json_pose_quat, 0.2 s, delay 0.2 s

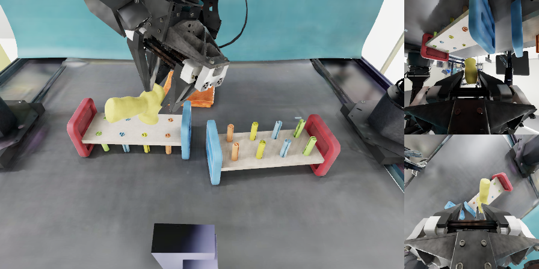R -90 55 190, -5 31 -95, 69 70 19, 51. L -32 74 146, -62 50 -61, -60 -80 -5, 37. Camera -392 7 398, 72 -3 -70, -3 -100 2
{"right": {"position": [-0.090, 0.055, 0.190], "rotation": [0.080, -0.361, -0.919, -0.136], "gripper": 0.051}, "left": {"position": [-0.032, 0.074, 0.146], "rotation": [0.159, -0.855, 0.274, 0.411], "gripper": 0.037}}

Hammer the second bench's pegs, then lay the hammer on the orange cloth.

{"right": {"position": [-0.088, 0.060, 0.201], "rotation": [0.051, -0.349, -0.932, -0.082], "gripper": 0.052}, "left": {"position": [-0.052, 0.064, 0.149], "rotation": [0.166, -0.847, 0.285, 0.417], "gripper": 0.000}}
